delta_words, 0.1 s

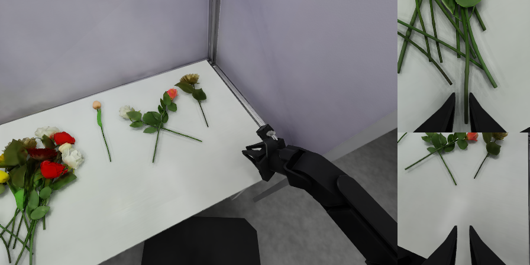R 148 476 209, -54 64 54, 71 0 71, 16. L -489 582 -90, 0 87 50, 100 1 -3, 18. Base. Camera 606, 1 87 50, 100 -1 0

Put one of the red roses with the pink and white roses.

R right 0 tipaway 0 open 1 L left 1 down 2 tipaway 0 open 2 B500500500
